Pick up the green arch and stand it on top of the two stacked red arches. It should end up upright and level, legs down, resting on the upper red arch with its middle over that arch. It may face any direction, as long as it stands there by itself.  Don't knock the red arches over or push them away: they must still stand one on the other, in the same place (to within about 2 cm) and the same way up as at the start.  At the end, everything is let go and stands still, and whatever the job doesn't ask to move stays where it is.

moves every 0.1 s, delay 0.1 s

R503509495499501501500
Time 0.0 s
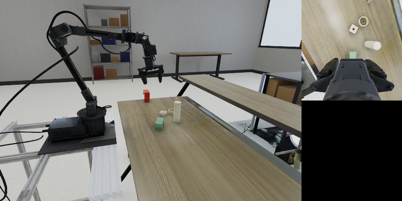C519 R504539417519597512402517513051

R506519489498502504500
R508532485497502506500
R509543483496504508500
R507548484495504510500
R506548485495503510500
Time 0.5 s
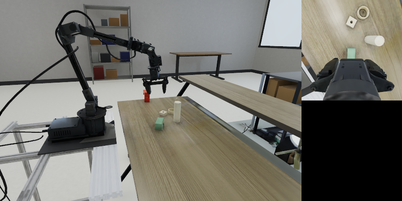C519 R509554412512599507402511517051

R504546486495503509500
R503544487495503509500
R500535491497503508500
R499527494498502506500
R498515496498501503500
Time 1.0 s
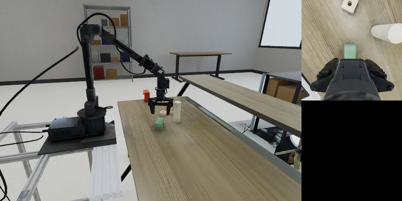C519 R512572407502600501402502518051

R497506497
R498503497
R498503498
R498503498
R498503497
R497503498
R498503498
R498503498
R497503497
R498503497
R498503498
R498502498
R495510498
R493517498
R494522498
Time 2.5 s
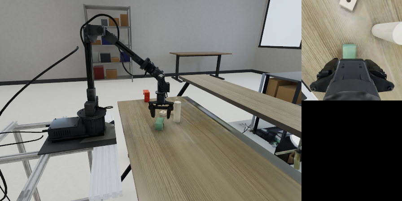C519 R512576407502600500402502518051

R496523498
R496520499
R496516499
R496510499500501502460
R496505499500501502460
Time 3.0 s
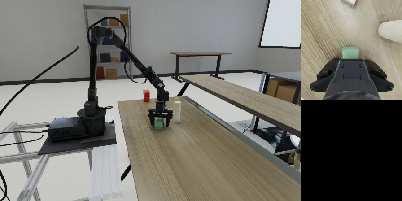C519 R511583407501600499402501519037

R497503499500501501464
R497503499500501502471
R498503499500501501471
R498502499500501501471
R497502499
R497503499
R498503499
R497502499
R497503499
R497503499
R497502499
R497502499
R497503499
R497503499
R497503499
R497503499
R497503499
R496492504500499501490
R496480509500498501490
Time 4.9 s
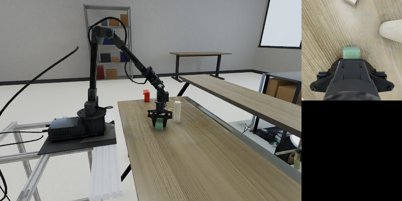C519 R511583407501600499402501519030

R493473525500496501490
R493469540500494500490
R492472548500492500490
R491477550500491499490
R490481552500491499490
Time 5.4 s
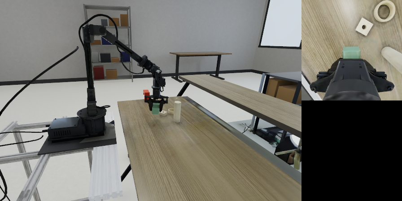C519 R507570426499600500400499510030

R490483553500492500490
R490487553500492500490
R489489553500492500490
R488493553498492501490
R489494554499492501490
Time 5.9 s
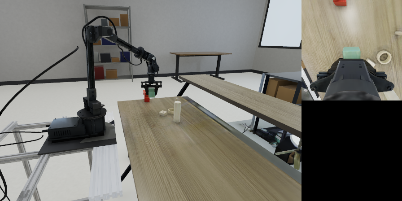C519 R502561454501600502400501497030

R489497554499492501490
R488500553498493501490
R489504551499493501490
R490507548499493500490
R492511535498495501490
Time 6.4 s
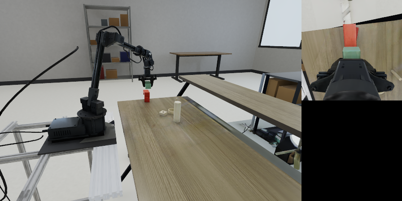C519 R497560479501600502401501485030

R494514524498496501490
R498510510
R499505501
hold
hold
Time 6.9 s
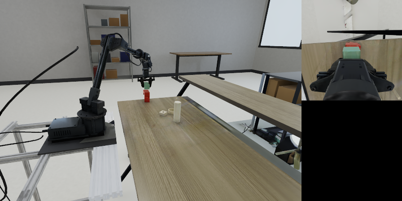C519 R495564488500600501402500480030

R499506498
R499510497
R498511497
R498510496
R499509498
R499510499
R500510499
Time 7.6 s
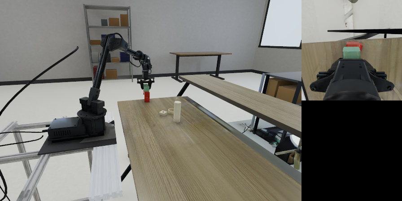C519 R494567487500600501402500480030

R499511498
R499507498
R499505499
R499505498
R499505498
R499505499
R499505498
R499505498
R499505498
R499505498
R499505498
R499505498
R499504499
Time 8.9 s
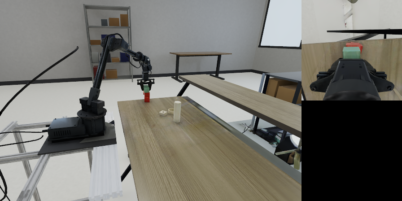C519 R494568487500600501402500480030

R500504499
R499504499
R500503499
R499503499
R499503499
R499503499
R499503499
R500503499
R500503499
R499503500
R500502499
R500502499
R499503499
R499502499499500500521
R500502500500500500521
R499503499499500500517
R501497501
R501495501
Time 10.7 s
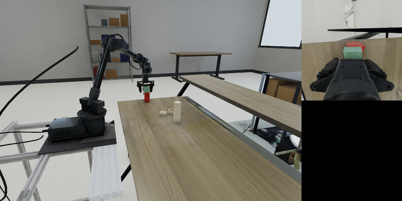C519 R494571486499600499402499481050

R500496501
R501496501
R501484502
R501471501
R499461497
R497454494
R495459491503500498500
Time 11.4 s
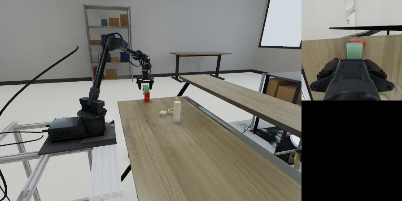C519 R493562484498600497402497481050

R494470489503500499500
R496481492
R499490497
R500495499
R500495499
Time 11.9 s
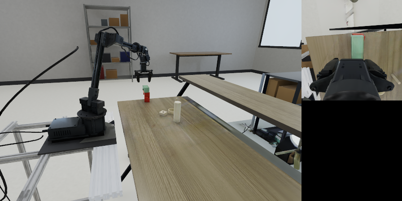C519 R492555482500600501402500481050

R499495499
R499495499
R500495499
R500494499
R499494500
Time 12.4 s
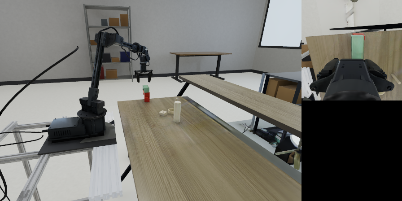C519 R492555482500600500402500481050

R500494499
R500495499
R500494499
R500494499
R500495499
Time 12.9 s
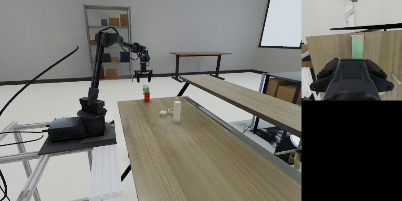C519 R492555482500600500402500481050

R500494500
R499495500
R500495499
R500495499
R500494500
R500494499
R500495499
R499495500
R500494500
R500494499
R500495499
R500495500
R499494500
done
